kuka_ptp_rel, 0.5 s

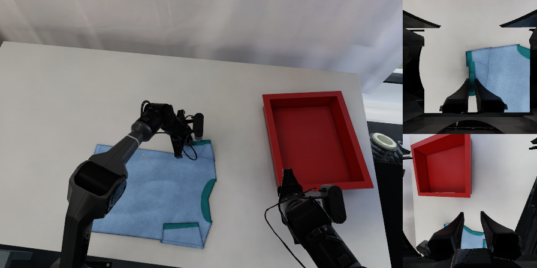R joints 32 73 -57 -17 66 117, 241 -215 212, 34 -16 -93, -93 -22 -30, 36. L joints -25 130 -103 -23 55 74, 451 74 45, 7 -35 -94, -100 -8 -4, 11. Camera 76 -12 893, 43 5 -90, 11 -99 0

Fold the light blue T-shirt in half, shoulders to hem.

L: PTP_REL {A1 -2.10, A2 -16.05, A3 20.22, A4 -3.57, A5 -9.48, A6 9.80}
L: GRIP(0.0)
